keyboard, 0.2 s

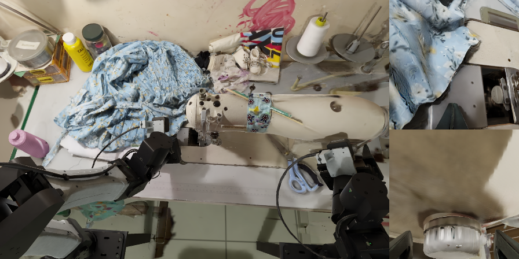R 362 598 180, 40 34 85, 70 -71 -5, 70. L -87 708 256, 32 67 67, 93 -37 -7, 0. Camera 723, -3 92 38, 100 3 0

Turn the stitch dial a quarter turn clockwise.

R> x10
